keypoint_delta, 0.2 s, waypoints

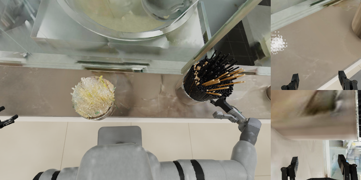R 634 805 245, -39 38 84, 2 -91 42, 72. L -529 683 88, 40 58 71, 88 -1 -48, 72. Camera 875, 11 94 31, 99 -11 0

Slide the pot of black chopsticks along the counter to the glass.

R502499510501500501501500500
